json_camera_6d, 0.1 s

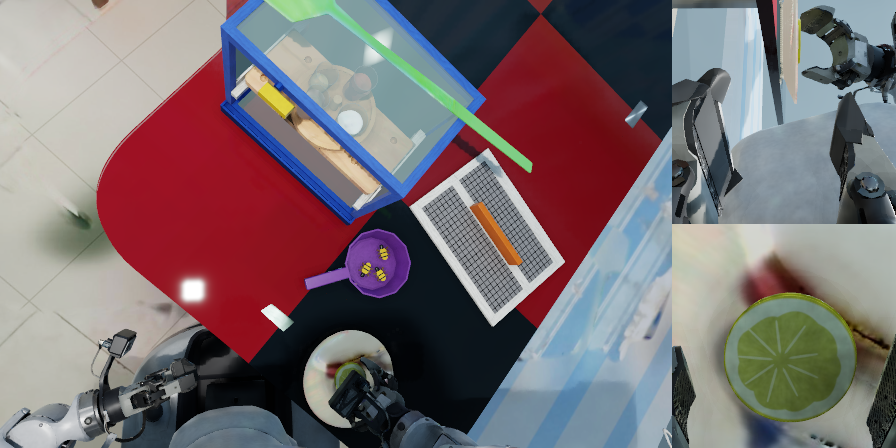R 28 303 813, -59 -26 77, 63 -74 23, 86. L -267 279 773, 92 -30 26, 24 -11 -97, 44. Camera 846, 22 -10 -97
{"right": {"position": [0.028, 0.303, 0.813], "rotation": [-0.507, -0.621, -0.598, 0.631, -0.740, 0.233], "gripper": 0.086}, "left": {"position": [-0.267, 0.279, 0.773], "rotation": [-0.319, -0.948, 0.027, 0.237, -0.107, -0.965], "gripper": 0.044}}

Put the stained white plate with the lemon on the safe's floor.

{"right": {"position": [0.053, 0.300, 0.799], "rotation": [-0.444, -0.675, -0.589, 0.643, -0.698, 0.315], "gripper": 0.086}, "left": {"position": [-0.267, 0.279, 0.773], "rotation": [-0.319, -0.948, 0.027, 0.237, -0.107, -0.965], "gripper": 0.044}}
